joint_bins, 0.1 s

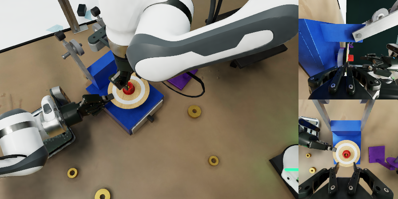R joints 19 21 28 -104 -11 123 29, 465 -86 217, 2 0 -100, 36 -93 1, 56. L joints 7 54 -41 -111 -100 128 76, 484 -4 133, 2 -100 0, 0 0 100, 5. Camera 136 4 788, 39 -18 -90, -42 -91 0

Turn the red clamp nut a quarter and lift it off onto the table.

128 128 128 127 128 128 128 158 128 128 128 128 128 128 128 0
